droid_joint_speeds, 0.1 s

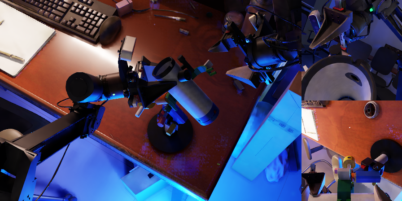R joints 10 114 134 -79 -34 47, 430 -136 280, 30 62 -72, -36 -63 -69, 71. L joints -23 112 69 73 61 -51, 383 -22 288, 6 -97 23, -91 4 42, 56. Camera 2 -4 879, 48 4 -88, 2 -100 -3

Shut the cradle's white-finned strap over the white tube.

[0.00, -0.04, -0.07, 0.04, 0.00, 0.01, 0.17, 0.00, -0.01, 0.00, -0.01, -0.01, 0.00, 0.82]
